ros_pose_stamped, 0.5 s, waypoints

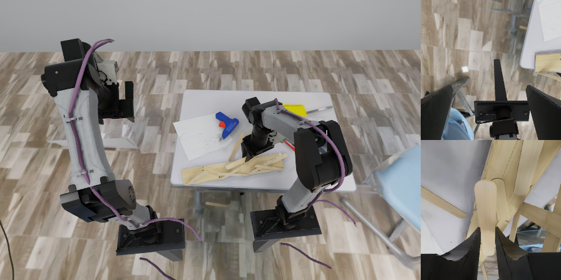R 234 -131 66, -3 0 -100, -94 -34 3, 17. L 274 275 317, 45 0 -89, -1 -100 -1, 87. Camera -165 26 863, 52 -3 -85, -9 -100 -3
right_pose: {position: {x: 0.2340, y: -0.1315, z: 0.0660}, orientation: {x: 0.820, y: -0.572, z: -0.011, w: 0.009}}
right_gripper: {position: 0.0168}
left_pose: {position: {x: 0.2743, y: 0.2745, z: 0.3170}, orientation: {x: -0.972, y: 0.009, z: -0.233, w: 0.004}}
left_gripper: {position: 0.0869}

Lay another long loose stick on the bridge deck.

right_pose: {position: {x: 0.2271, y: -0.1301, z: 0.0369}, orientation: {x: 0.813, y: -0.578, z: -0.045, w: 0.053}}
right_gripper: {position: 0.0028}
left_pose: {position: {x: 0.2745, y: 0.2745, z: 0.3171}, orientation: {x: -0.972, y: 0.009, z: -0.234, w: 0.005}}
